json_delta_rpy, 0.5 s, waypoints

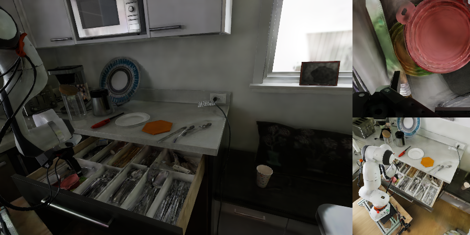R 354 227 -112, 12 -5 -99, 13 99 -3, 89. Camera 75 -598 448, 75 53 -38, 56 -83 -6

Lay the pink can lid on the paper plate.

{"arm": {"position": {"x": 2.4, "y": 6.3, "z": -30.1}, "rotation": {"roll": -0.8, "pitch": -1.2, "yaw": 0.1}}}
